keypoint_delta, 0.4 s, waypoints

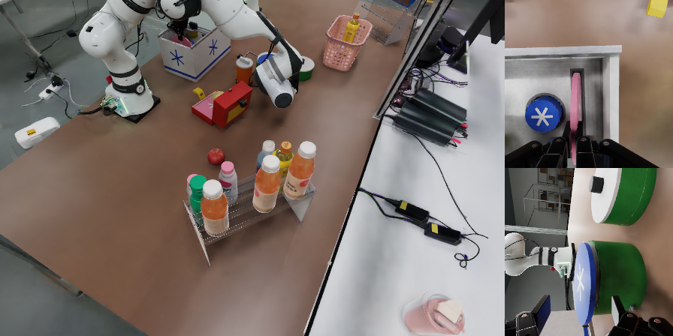R 134 767 1147, -6 25 97, 9 97 -24, 70. L -293 690 1240, 1 100 1, -46 1 -89, 8. Camera 877, 4 81 59, 100 -5 0

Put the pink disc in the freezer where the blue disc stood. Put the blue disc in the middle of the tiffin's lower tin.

R517483505437556483492528473 L497527502507499505499499491
